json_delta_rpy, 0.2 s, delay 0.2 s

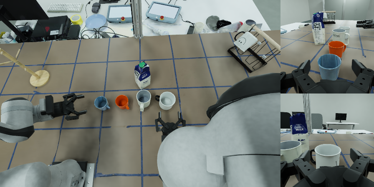R 280 -151 118, 99 -8 -8, -7 -99 7, 85. L 347 305 117, 30 -92 -26, -95 -32 0, 85. Camera 98 -24 780, 41 3 -91, -2 -100 -4

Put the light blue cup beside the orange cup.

{"left": {"position": {"x": 0.2, "y": -0.3, "z": 0.1}}}
